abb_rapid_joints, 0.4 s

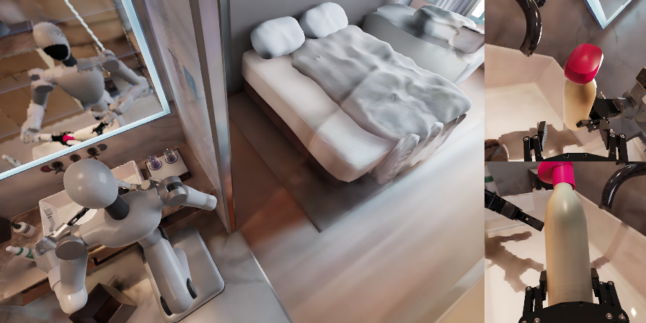R joints 1 25 -41 -115 11 20 20, 339 111 435, 42 87 -25, 91 -41 7, 55. L joints 28 32 -24 -105 -50 41 -67, 320 232 465, 49 -87 -9, -59 -41 69, 70. Camera -590 -248 1730, 47 -29 -84, -52 -85 0
T_ROB_R: MoveAbsJ [1.0,25.0,-41.1,-115.2,10.9,20.2,20.1], vmax, fine, tool0;
T_ROB_R: g_MoveTo 55.3;
T_ROB_L: MoveAbsJ [27.8,32.0,-24.0,-104.5,-49.8,40.5,-66.9], vmax, fine, tool0;
T_ROB_L: g_MoveTo 69.9;

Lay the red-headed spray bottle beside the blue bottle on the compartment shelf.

T_ROB_R: MoveAbsJ [-15.8,41.0,-25.7,-124.5,29.7,7.4,29.8], vmax, fine, tool0;
T_ROB_R: g_MoveTo 14.0;
T_ROB_L: MoveAbsJ [33.6,36.0,-27.7,-102.3,-51.7,37.5,-70.4], vmax, fine, tool0;
T_ROB_L: g_MoveTo 70.3;
